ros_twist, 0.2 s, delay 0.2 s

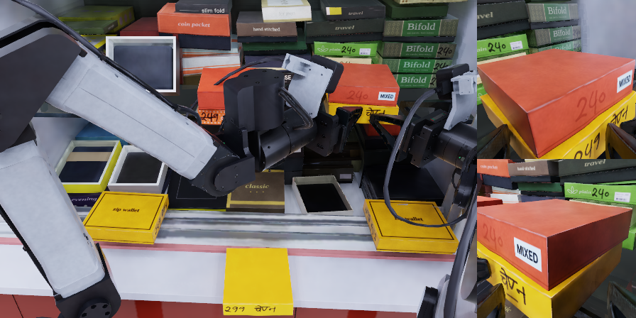R 281 -193 255, 75 66 6, 66 -75 4, 72. L 282 -105 266, 74 -67 6, -66 -75 -7, 66. Camera -277 -4 504, 85 9 -53, 10 -99 0

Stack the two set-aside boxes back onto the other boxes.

right_twist: {linear: {x: 0.000, y: 0.000, z: 0.000}, angular: {x: 0.00, y: -0.02, z: -0.02}}
right_gripper: {position: 0.071}
left_twist: {linear: {x: -0.002, y: 0.002, z: -0.002}, angular: {x: 0.00, y: 0.00, z: 0.00}}
left_gripper: {position: 0.066}
